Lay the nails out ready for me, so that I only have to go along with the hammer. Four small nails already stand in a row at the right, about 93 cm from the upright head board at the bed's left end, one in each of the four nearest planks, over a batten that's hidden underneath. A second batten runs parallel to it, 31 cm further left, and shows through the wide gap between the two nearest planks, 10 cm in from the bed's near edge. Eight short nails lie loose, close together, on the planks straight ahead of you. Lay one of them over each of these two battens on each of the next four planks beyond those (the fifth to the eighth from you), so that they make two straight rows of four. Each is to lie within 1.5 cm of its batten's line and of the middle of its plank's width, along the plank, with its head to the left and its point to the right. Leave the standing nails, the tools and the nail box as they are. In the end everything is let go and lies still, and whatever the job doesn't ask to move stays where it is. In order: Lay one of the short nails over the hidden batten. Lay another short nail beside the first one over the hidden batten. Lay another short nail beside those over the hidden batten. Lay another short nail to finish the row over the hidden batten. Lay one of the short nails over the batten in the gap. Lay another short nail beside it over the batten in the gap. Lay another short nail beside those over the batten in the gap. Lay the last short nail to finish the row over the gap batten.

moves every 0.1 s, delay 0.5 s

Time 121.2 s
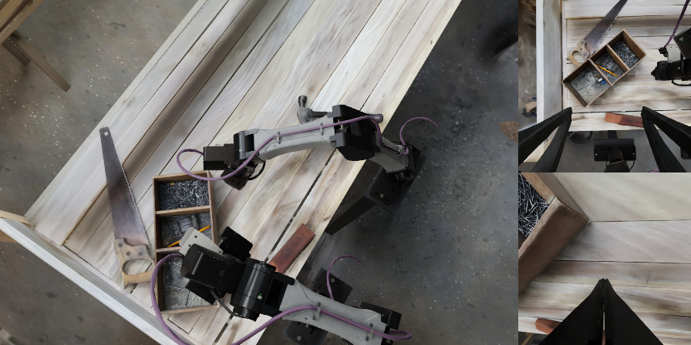C574 R485780324487599499555509583000 L475718262460588526555500584090

R484497540497513507500
R485496541497513507500
R486496540497512507500
R487495543497512507500
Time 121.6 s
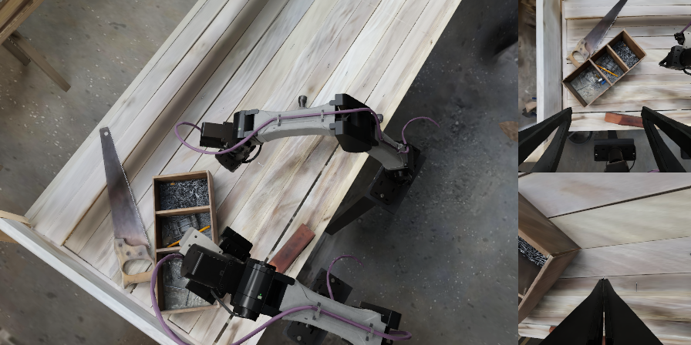C574 R480776338480598498566515573000 L475718262460588526555500584090

R488495544498512507500
R490496544498512507500
R491496544498512507500
R493496545498512508500
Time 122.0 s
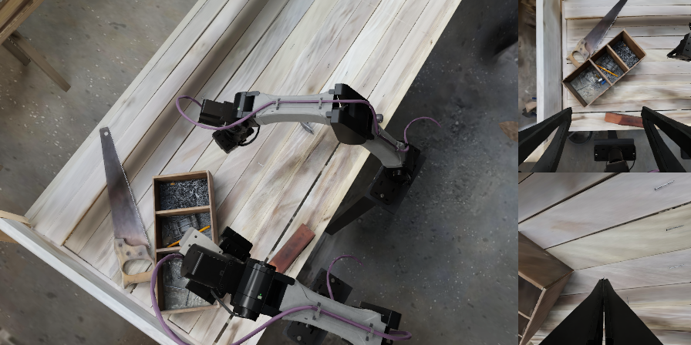C574 R478776349477597500574518564000 L475718262460588526555500584090

R493496545498512508500
R495496546499512508500
R495496547499512508500
R496496547499512508500
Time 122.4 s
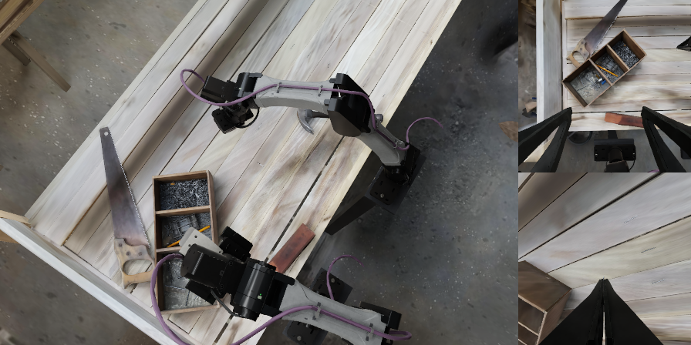C574 R477776365473596502582522552000 L475718262460588526555500584090

R498496547499512508500
R500496548499512508500
R502496547499512507500
R498496534500508506500
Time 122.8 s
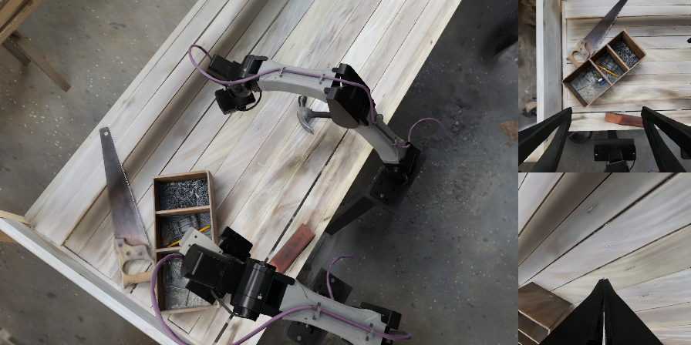C574 R478776379469595505588526541000 L475718262460588526555500584090

R500496533500508506500
R503497535500509507500
R505497542500510507500
R503497536500508507500
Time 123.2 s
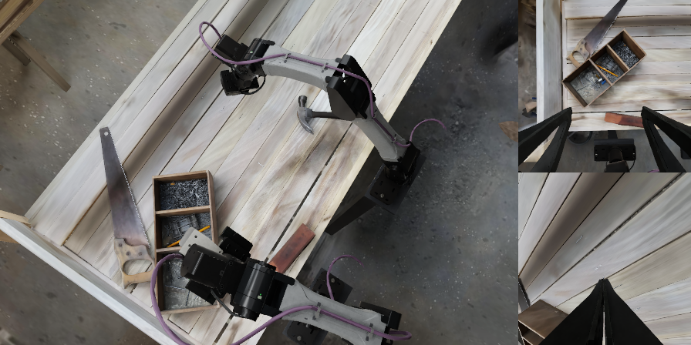C574 R480776392467594508591529530000 L475718262460588526555500584090

R505497539501509507500
R507497538501509507500
R508497543501510507500
R504497535501508506500
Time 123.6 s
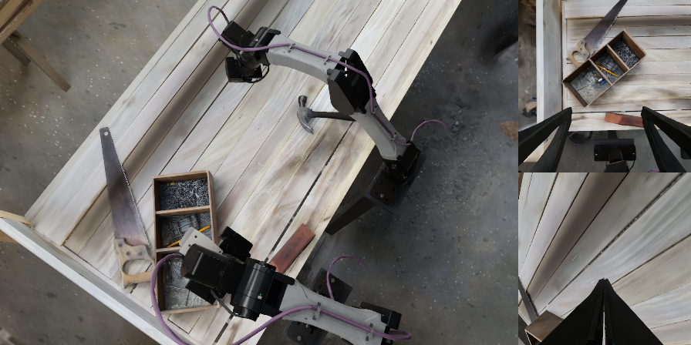C574 R483776402465593510592532521000 L475718262460588526555500584090

R507497538501509507500
R510497538501509507500
R513497542501510507500
R509496536501508507500
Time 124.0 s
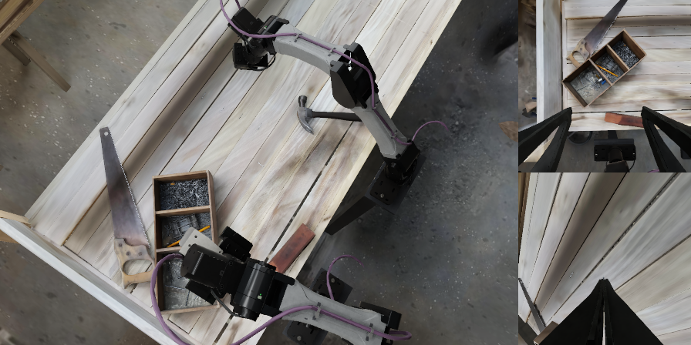C574 R488776414464592514593535510000 L475718262460588526555500584090

R512497537502508506500
R513497537502508507500
R515496541502510507500
R512496535502508507500
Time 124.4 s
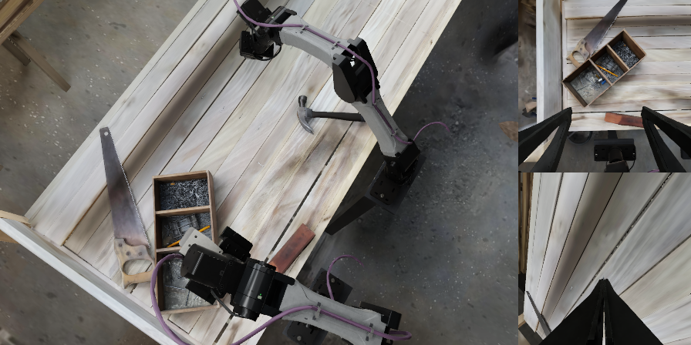C574 R492777424463591517593537502000 L475718262460588526555500584090

R515502536501509506500
R517507534500509505500
R518513536499510505500
R514510529500508505500
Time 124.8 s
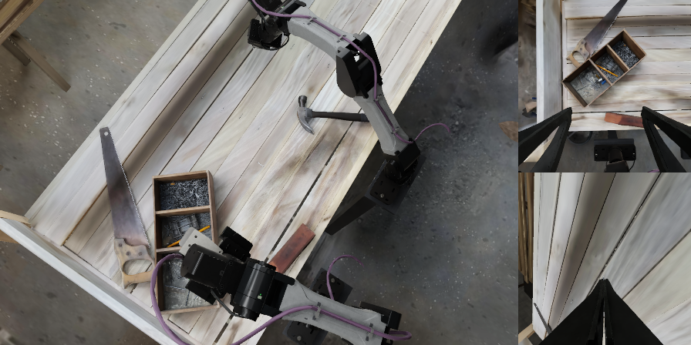C574 R498777434462590521591540493000 L475718262460588526555500584090

R516511528499510505500
R515510527498511506500
R511509522499510506500
R509512519497512506500
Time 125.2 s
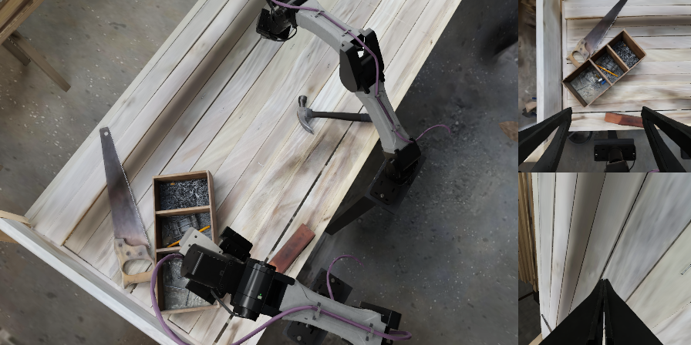C574 R505779443462590524589542483000 L475718262460588526555500584090

R509512517496514506500
R504510512496511505500
R501511507496509504500
R498508503497508504500
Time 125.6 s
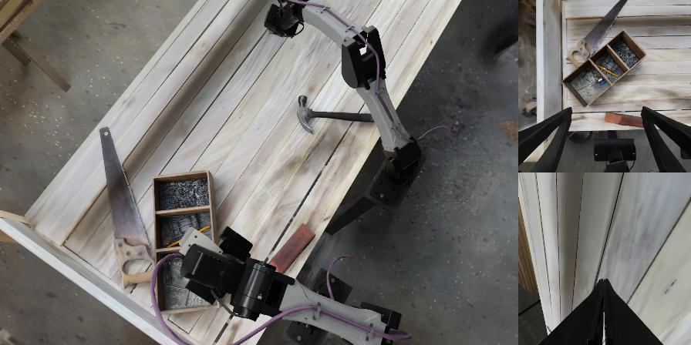C574 R513785451464590525586543471000 L475718262460588526555500584090

R497506500497507503500
R497508499497506503500
R498507500498504502500
R499510499498502501500
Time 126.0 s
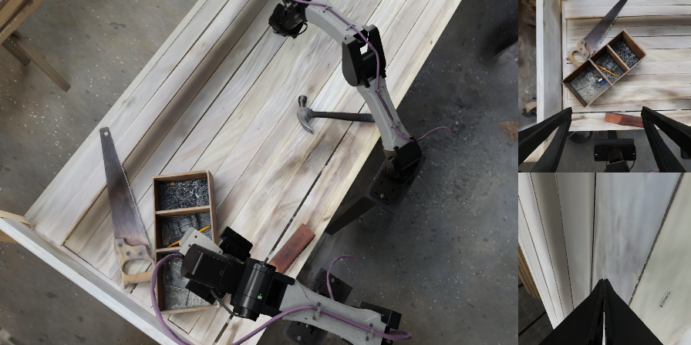C574 R515790453465591524581542459000 L475718262460588526555500584090

R498510498
R498513497498500500500
R498514496
R497510497499499500514
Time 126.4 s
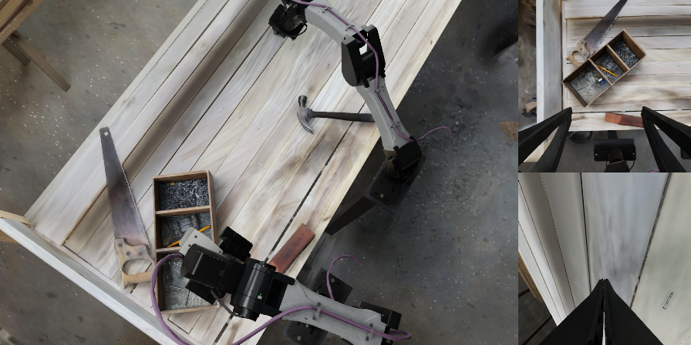C574 R516791453465591524577542453000 L475718262460588526555500584090

R496507498500499500510
R495505499500499501507
R498506497
R498506498
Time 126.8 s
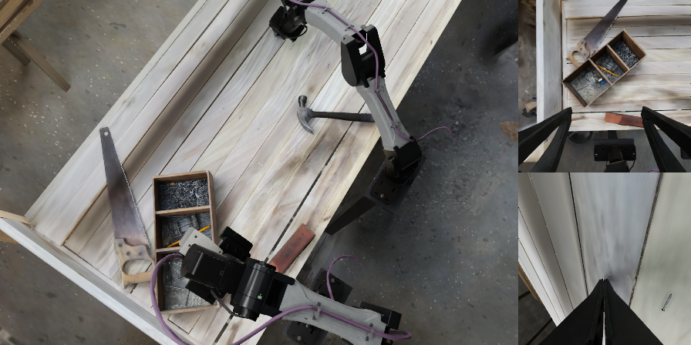C574 R516793452466591522577541451000 L475718262460588526555500584090

R498506498
R498506498
R498506498
R498506498
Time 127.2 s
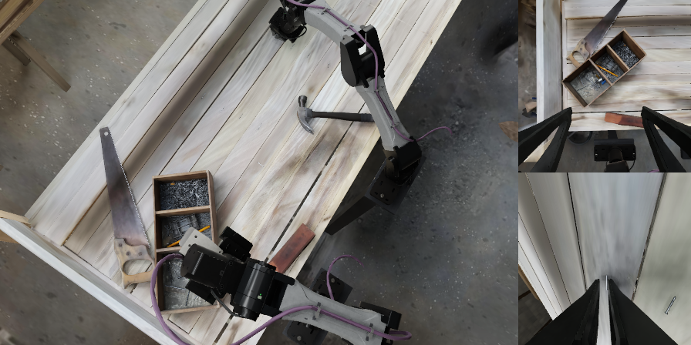C574 R515793452465591523577541451011 L475718262460588526555500584090

R498506498
R498506498
R498506498
R498506498
R498506498
R499506498
R499506498
R499505499
R499506498
R499506499
R500506499
R498487502503500501500
R495467505506500504500
R489452496508495503500
R482437487510489502500
R476431478511486502507
R474430473512485502507
R477437471511486501500
R486452480509489500500
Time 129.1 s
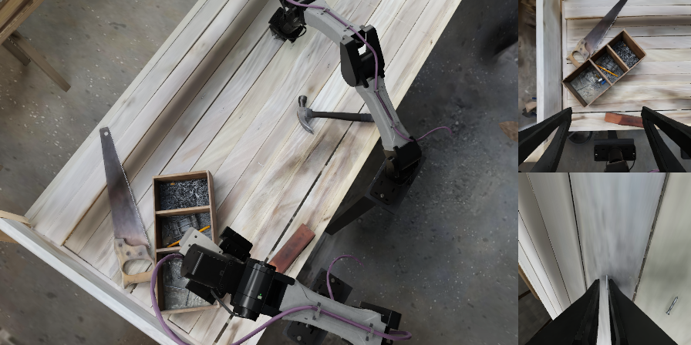C574 R515793452465591523577541452011 L475718262460588526555500584090

R488463479507490499500
R490471475506490498500
R488471468506489497500
R488467474506490499500
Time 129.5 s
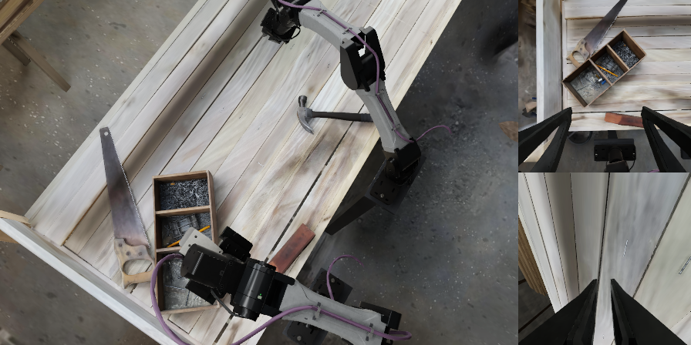C574 R507782443462590522582544464017 L475718262460588526555500584090

R486463474507490500500
R488464473507490500500
R490466468507489499500
R492467475507491500500
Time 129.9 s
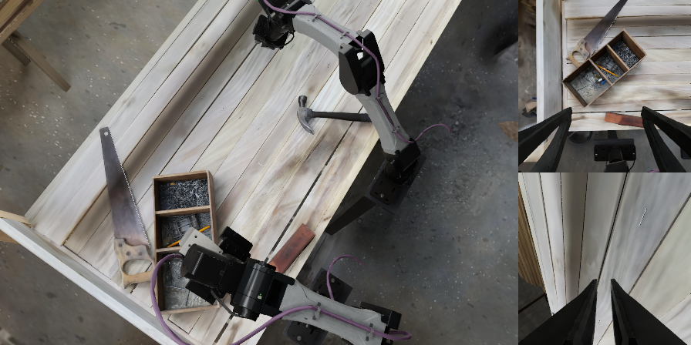C574 R501780434463591518587541474017 L475718262460588526555500584090

R491468473507490500500
R493468472507489500500
R493469468507488499500
R494469476507491500500
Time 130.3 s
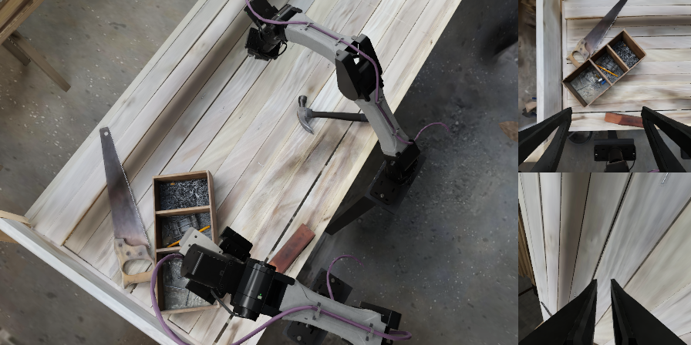C574 R496779422464592514591538484017 L475718262460588526555500584090

R495469474507490500500
R497471472506490500500
R498472467506488499500
R498472476506491501500
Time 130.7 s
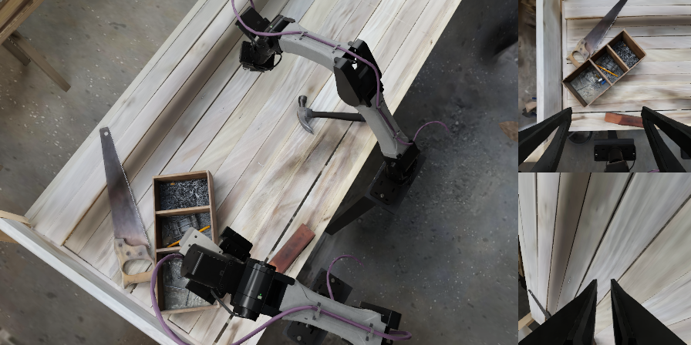C574 R492778411466593511594535494017 L475718262460588526555500584090

R499472474506490500500
R501474472506489500500
R501474467506488499500
R502475461506486499500
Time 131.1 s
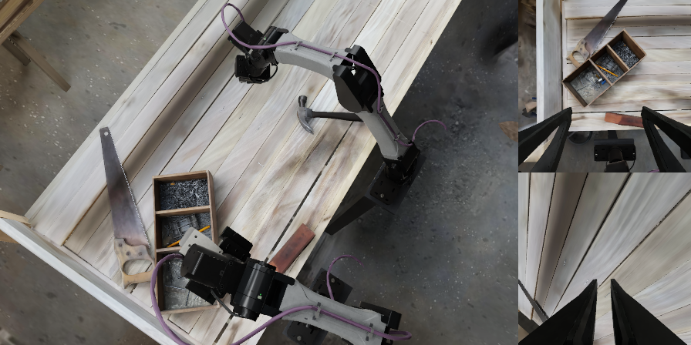C574 R489778399468595508595531505017 L475718262460588526555500584090

R502475460506486499500
R505476462506486499500
R507477464506486499500
R509478465506486499500
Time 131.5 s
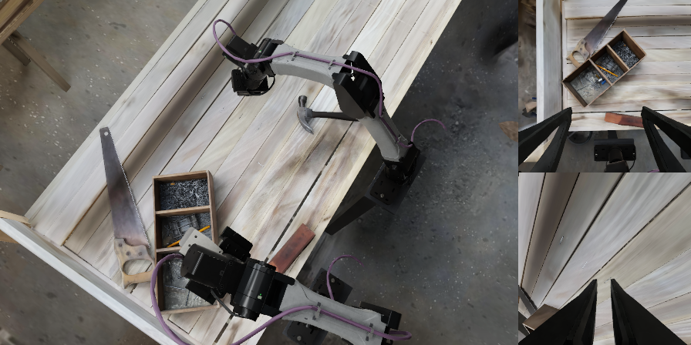C574 R488778388471596505595528516017 L475718262460588526555500584090

R509479466505486499500
R511479466505486499500
R512480466505485499500
R514480468505486499500
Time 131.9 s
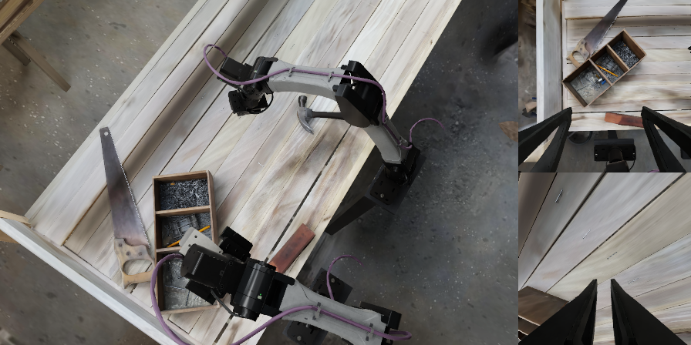C574 R488778371476597501592522532017 L475718262460588526555500584090

R515483468505485499500
R517485468505484498500
R516486475505486499500
R515493481505486497500
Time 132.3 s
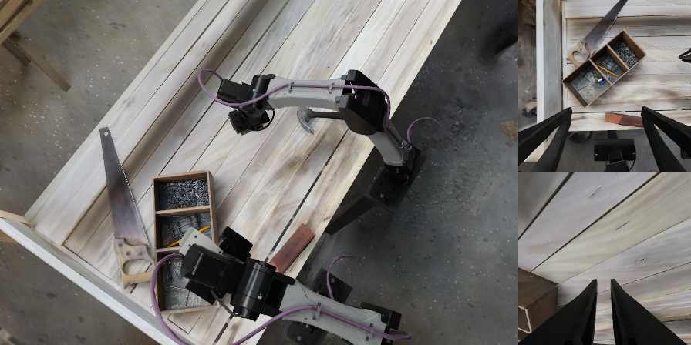C574 R491779358481598499588517545017 L475718262460588526555500584090

R515498487504486497500
R514501491504487496500
R511499495504490497500
R509499497503489498500
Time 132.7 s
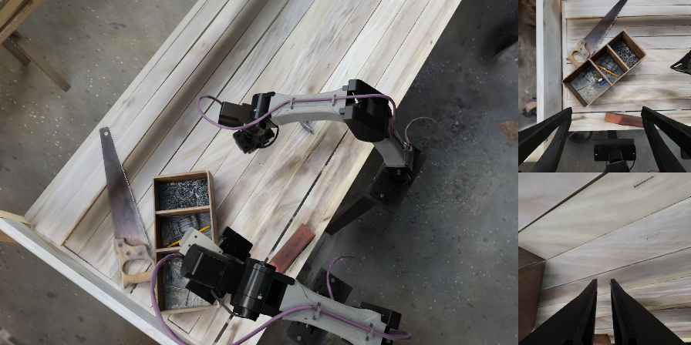C574 R496781344488599498579511560017 L475718262460588526555500584090

R509502499503489497500
R510505500503488497500
R508505500503489497500
R508504500502491497500
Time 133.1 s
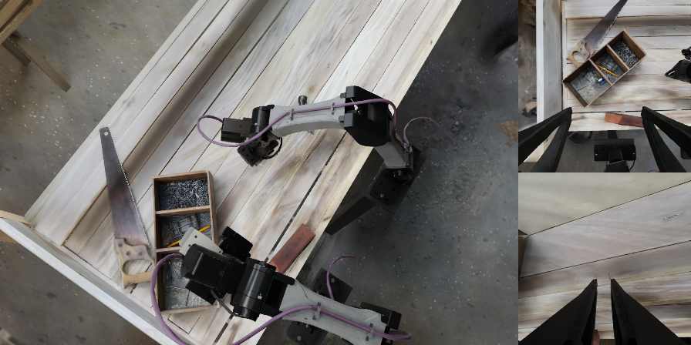C574 R499784338493600498572506569017 L475718262460588526555500584090

R503503502502489499500
R501502504503487500500
R500501504502489500500
R500501504502493500500
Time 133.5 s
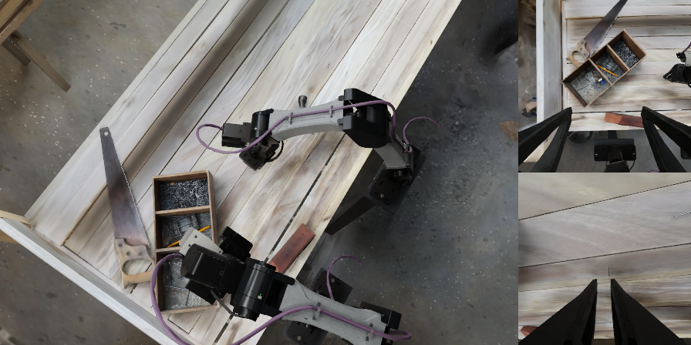C574 R501785337495600498566504575017 L475718262460588526555500584090

R498500504502497501500
R498498504502498502500
R498496504
R499495504
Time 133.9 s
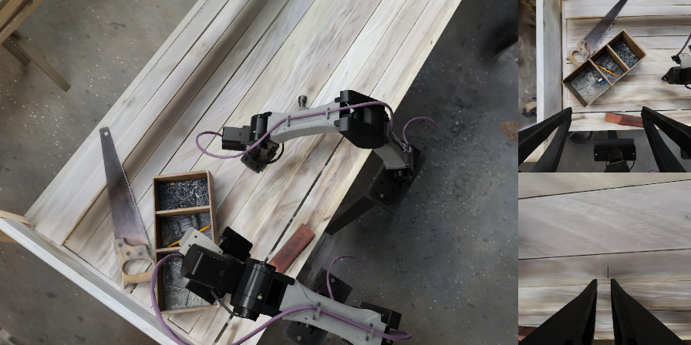C574 R502788336498600498559502581017 L475718262460588526555500584090

R501495504
R501495504
R502495503
R502495503
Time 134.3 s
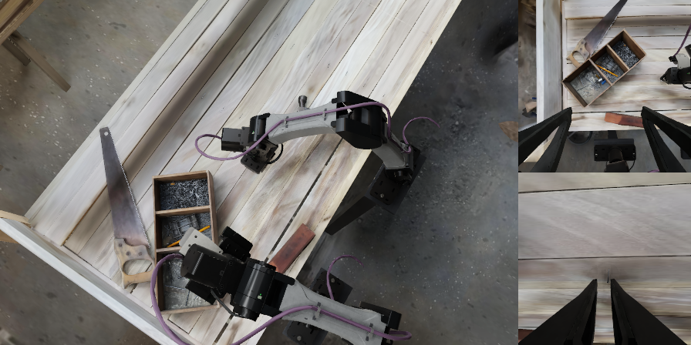C574 R501790336498600499556502583017 L475718262460588526555500584090

R502495504
R502495504
R502494504
R501494504
R501494504
R501494504
R503501504502499499500
R505507504502499497500
R506511503501499496500
R507511503501499496500
R506507503501499497500
R506507503501499497500
R507511503501499496500
R509514503501499495500
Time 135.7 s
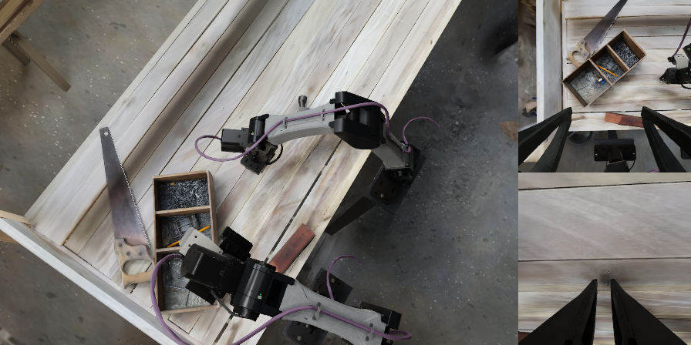C574 R502792336500600499556501583017 L475718262460588526555500584090

R508513503501499495483
R509513503501499495483
R510513502500499495495
R510513502500499495500
R510513502500499495500
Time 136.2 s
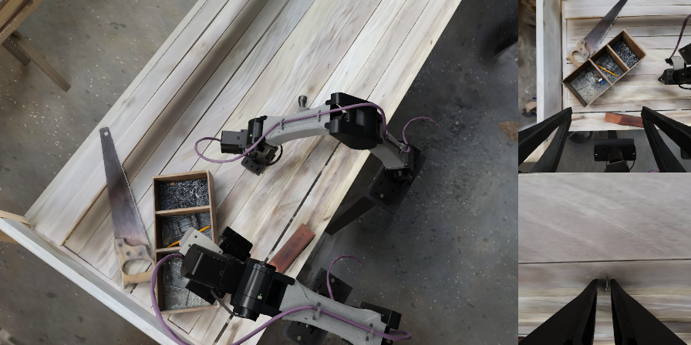C574 R502794336502600498556500583017 L475718262460588526555500584090

R510513502500499495500
R503495502501499501500
R496476503501499507500
R492461503502499511500
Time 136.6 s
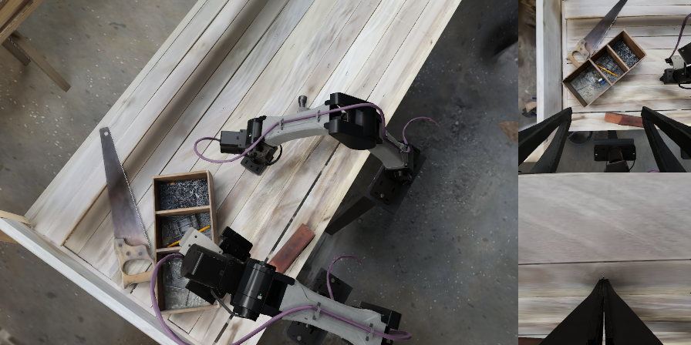C574 R502794337502600499556500583000 L475718262460588526555500584090

R488445504502499515500
R487447504502499515500
R490457504502499512500
R496477503502499506500
R500489503501499502500
R501493503
R502496503501499500500
